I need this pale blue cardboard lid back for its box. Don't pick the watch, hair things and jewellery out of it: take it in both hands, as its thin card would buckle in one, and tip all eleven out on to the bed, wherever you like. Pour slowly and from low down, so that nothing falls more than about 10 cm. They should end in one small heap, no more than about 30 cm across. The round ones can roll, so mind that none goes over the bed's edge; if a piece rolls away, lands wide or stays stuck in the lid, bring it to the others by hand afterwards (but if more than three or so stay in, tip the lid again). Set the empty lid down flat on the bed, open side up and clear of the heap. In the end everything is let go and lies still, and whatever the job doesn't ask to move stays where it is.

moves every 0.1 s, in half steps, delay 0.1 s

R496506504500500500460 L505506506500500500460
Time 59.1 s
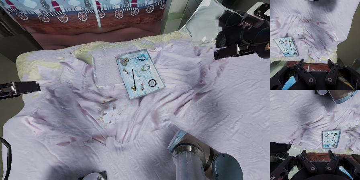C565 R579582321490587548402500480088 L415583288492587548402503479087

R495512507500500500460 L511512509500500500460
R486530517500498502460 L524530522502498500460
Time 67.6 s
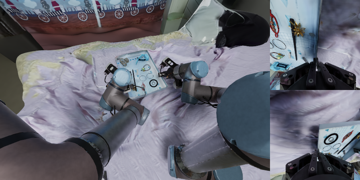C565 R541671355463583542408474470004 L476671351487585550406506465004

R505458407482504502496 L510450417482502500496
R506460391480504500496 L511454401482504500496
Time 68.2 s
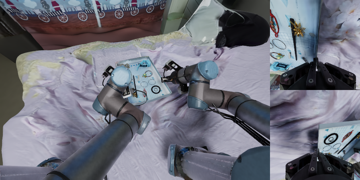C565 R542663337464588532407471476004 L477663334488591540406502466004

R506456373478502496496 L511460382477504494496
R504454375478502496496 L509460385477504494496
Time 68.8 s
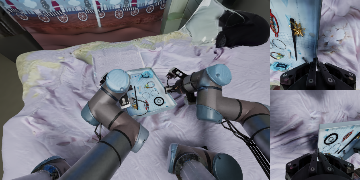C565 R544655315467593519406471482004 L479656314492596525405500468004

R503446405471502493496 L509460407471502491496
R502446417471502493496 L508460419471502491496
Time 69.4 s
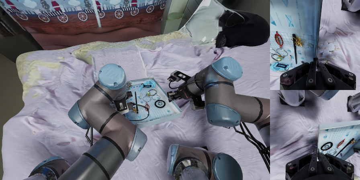C565 R545645301472596502405473488004 L479649300497600507405499468004

R495446486467498491496 L502462480467498489496
R493448493467498491496 L501466488469498489496
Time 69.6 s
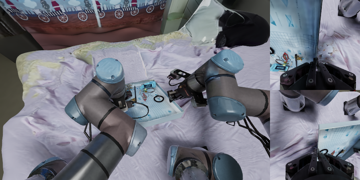C565 R544642300474597495404474490004 L479647298499600500405499468004

R492458499473498492496 L501472492473498490496
R492466501477500494496 L502478496479498490496
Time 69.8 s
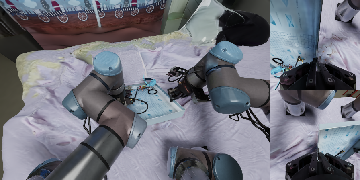C565 R544639300476596488404475491004 L479645297501600493405498468004

R494478503485500495496 L502484498485500493496
R494488501492500497496 L502488500491500495496
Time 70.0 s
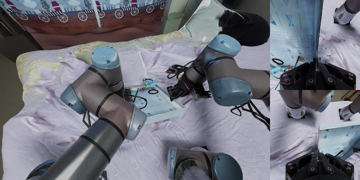C565 R544637300478596484403476492004 L479644297502599489405498468004

R496494500 L504492500
R496498500 L504494502
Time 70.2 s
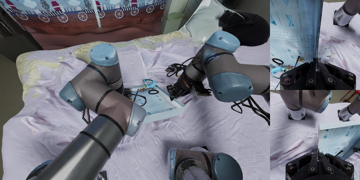C565 R544636300478596483403477492004 L479644297503599487405498468004

L504494502
L504496502
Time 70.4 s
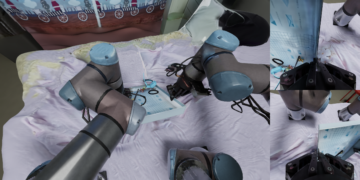C565 R544636300479596482403477492004 L479644297503599487405498468004

L504496502
L504496502
L504496502
L504496502
L504496502
L504496502
L506496501
R498498500498500500496 L504494502
R496496502496500500496 L504494502498500496496
R495490507492498499496 L502492504493500495496
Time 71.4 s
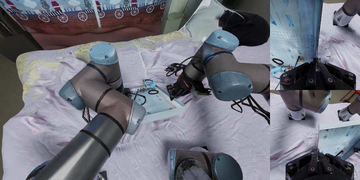C565 R544636300479596482403477492004 L479644297503599487405499468004

R493486509488498497496 L503492506489500493496
R491480515483498494496 L501490508483498492496
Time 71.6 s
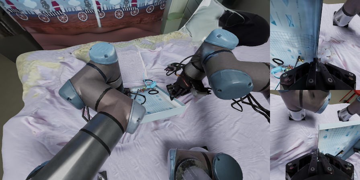C565 R544635300479596480403478493004 L479644297504599485405499468004

R490476517479498492496 L499490510481498490496
R488474521477498490496 L497488512477498488496
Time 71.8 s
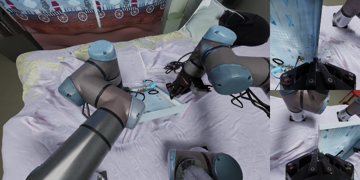C565 R543634301481595477403479493004 L479643298505598482405499467004

R486472525475498490496 L497488514475498488496
R485472528473498490496 L495486515475498488496
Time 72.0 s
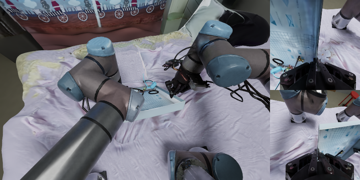C565 R543632302483594472402481494004 L478643298508597477406499467004

R485472530473498490496 L498486516473498489496
R487474529473498492496 L498484516475498488496
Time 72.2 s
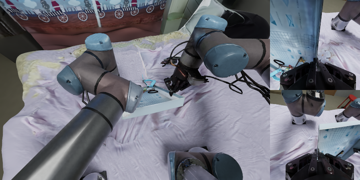C565 R542631304485593467402482494004 L478642299510595471406500467004

R489474529475498492496 L500482518475498490496
R489476529475498494496 L500482518477498492496
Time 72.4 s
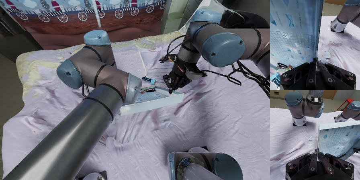C565 R541629306487591461401484495004 L477642300512593466406500466004

R491478529477500494496 L500480518477498492496
R491480529478500496496 L500480518479498494496
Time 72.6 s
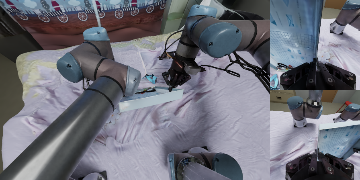C565 R541628308489590457401485495004 L477641301513591462406499466004

R490480527478500496496 L500482518479500494496
R491482529478500496496 L500482518479500494496
